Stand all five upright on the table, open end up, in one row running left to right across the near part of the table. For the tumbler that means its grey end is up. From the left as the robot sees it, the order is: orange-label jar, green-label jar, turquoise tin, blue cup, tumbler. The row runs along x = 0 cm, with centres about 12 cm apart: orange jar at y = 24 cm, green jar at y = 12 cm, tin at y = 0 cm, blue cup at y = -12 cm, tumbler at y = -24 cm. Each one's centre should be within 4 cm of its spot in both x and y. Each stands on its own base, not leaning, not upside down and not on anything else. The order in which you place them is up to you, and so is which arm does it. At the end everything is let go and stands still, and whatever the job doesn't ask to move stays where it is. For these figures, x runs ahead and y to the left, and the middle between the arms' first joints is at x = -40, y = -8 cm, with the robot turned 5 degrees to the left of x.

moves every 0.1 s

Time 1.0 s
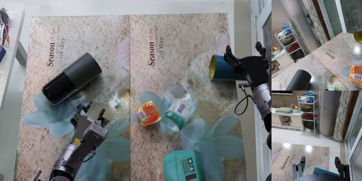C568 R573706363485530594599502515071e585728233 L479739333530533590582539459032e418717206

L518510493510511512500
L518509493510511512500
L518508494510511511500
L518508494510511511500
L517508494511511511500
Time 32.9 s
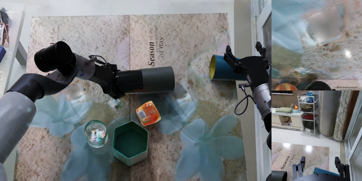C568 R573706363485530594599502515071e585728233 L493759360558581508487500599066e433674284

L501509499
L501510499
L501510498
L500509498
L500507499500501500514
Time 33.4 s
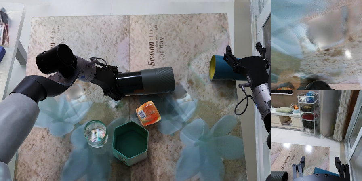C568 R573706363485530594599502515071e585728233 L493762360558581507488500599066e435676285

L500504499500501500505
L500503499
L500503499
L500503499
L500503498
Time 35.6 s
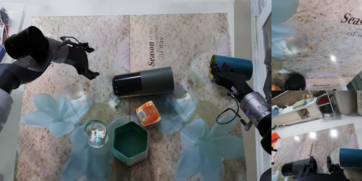C568 R559721356464542583588546515032e575729232 L473747373549584524476487596070e427666283

R484520491490497514500 L480486524506494505500
R483522490489498516500 L488490515504496503500
R484521491490498515500e492501496 L496496506
R483521490490498515500e497501496
R486524490489498514500
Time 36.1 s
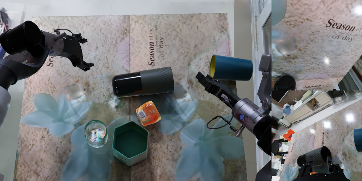C568 R550730352448543574571570509032e570730231 L469744378545584529472482594070e427664283

R483523490489498515500
R483522491489498516500
R484523490489498515500
R485524490489498514500
R484523489489498515500
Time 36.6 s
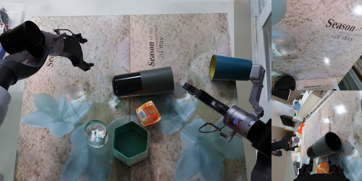C568 R541740348434538565548588498032e568730230 L469744378545584529472482594070e428664283

R483523489489498515500
R484523490489498514500e505501497
R485520491490498513500e508501498
R490517493493498508500
R490512495496499505500
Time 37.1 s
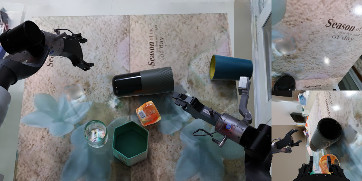C568 R534749344424531558528595486032e570730229 L469744378545584529472482594070e428664283

R489507497498499504500
R489506498498499503500e515501497
R491506498e521501497
R494509496498499500500
R493507497
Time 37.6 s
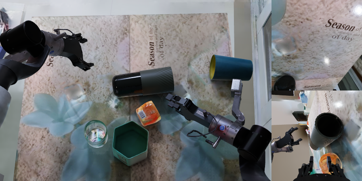C568 R529751343422529556524596484032e574730228 L469744378545584529472482594070e428664283

R493505498498500502500e514500499
R492504498e518499499
R496507497
R498504498
Re506499500
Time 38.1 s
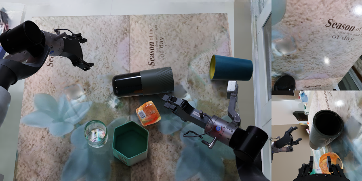C568 R527752343422528556522596483032e578730228 L469744378545584529472482594070e428664283

Re506499500
hold
hold
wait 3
R493502500499500501500
R486504499
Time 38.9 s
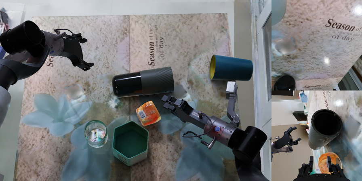C568 R526753343422529556522596482032e579730228 L469744378545584529472482594070e428664283

R479505500e506499503
R476504501e509499504
R478505500
R480502501
R487501501
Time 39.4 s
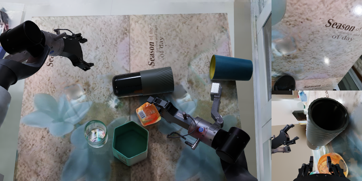C568 R516756343422529555522596481032e579730229 L469744378545584529472482594070e428664283

R492499501e507499504
R497499502501500500468e509498504
R499499501501499499468
R500499502500500500480
R500498502500500500493
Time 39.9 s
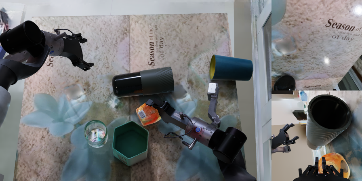C568 R514756343422528555521596481008e581729229 L469744378545584530472482594070e428664283

R500498501501500500493
R500498501501500500493
R500493501
R500487501
R500480501
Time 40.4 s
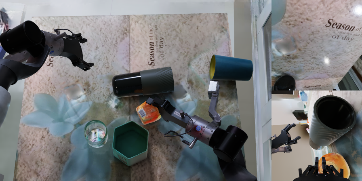C568 R514754344422529555522596482008e581729230 L469744378545584530472482594070e428664283

R500477500
R500485500e506499501
R500495499e507499501
hold
hold
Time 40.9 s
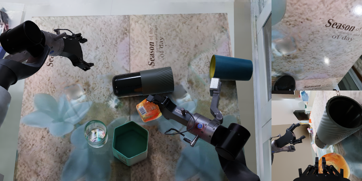C568 R515748344422528555522596482008e582729230 L469744378545584530472482594070e428664283

hold
R490492502504498497493
R481484504507496494493
R471476505512494492493
R467475505514494490493
R464478502514493490493
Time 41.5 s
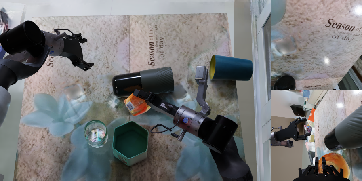C568 R503741346422531554536593500008e581728236 L469744378545584530472482594070e428664283

R463481501515492490493e502493523
R464486500515492489493e503493523
R466491498515492488493
R466493496514493489493
R465495494514493489493
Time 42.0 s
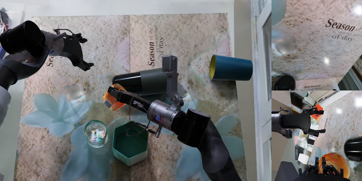C568 R488736346422534552552582525008e581725244 L469744378545584530472482594070e428664283

R466497492514492489493
R466498491514492489493
R467498489514492489493
R467498487514492489493e495491519
R468499485514493488493e495490518
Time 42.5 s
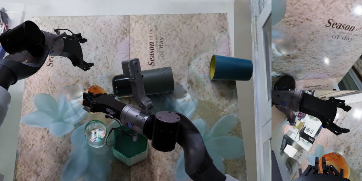C568 R471736342422538550562561550008e578722252 L469744378545584530472482594070e428664283

R469501484514493487493
R468502481513492488493
R468504480513492489493
R470508479513492489493
R471510478513492489493
